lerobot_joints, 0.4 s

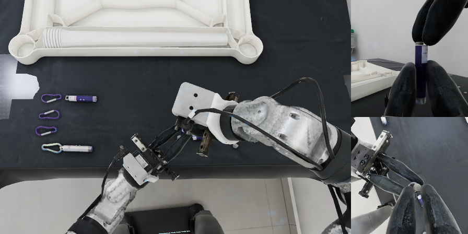R joints -85 -68 44 -20 76 72 19, 281 -62 168, 23 52 -82, 92 -40 1, 7. L joints -31 17 -42 22 -29 -45 -18, 277 -49 132, 55 -76 35, -81 -58 1, 12. Camera 149 -8 719, 26 -5 -96, -11 -99 3
{"right_j1.pos": -84.6, "right_j2.pos": -67.9, "right_j3.pos": 43.9, "right_j4.pos": -20.3, "right_j5.pos": 76.0, "right_j6.pos": 72.0, "right_j7.pos": 19.3, "right_grip.pos": 9, "left_j1.pos": -30.7, "left_j2.pos": 17.0, "left_j3.pos": -42.0, "left_j4.pos": 22.5, "left_j5.pos": -28.9, "left_j6.pos": -44.6, "left_j7.pos": -18.1, "left_grip.pos": 15}

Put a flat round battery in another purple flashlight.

{"right_j1.pos": -85.1, "right_j2.pos": -68.0, "right_j3.pos": 43.7, "right_j4.pos": -20.4, "right_j5.pos": 76.6, "right_j6.pos": 72.5, "right_j7.pos": 19.1, "right_grip.pos": 5, "left_j1.pos": -30.7, "left_j2.pos": 17.0, "left_j3.pos": -42.0, "left_j4.pos": 22.5, "left_j5.pos": -28.9, "left_j6.pos": -44.6, "left_j7.pos": -18.1, "left_grip.pos": 0}
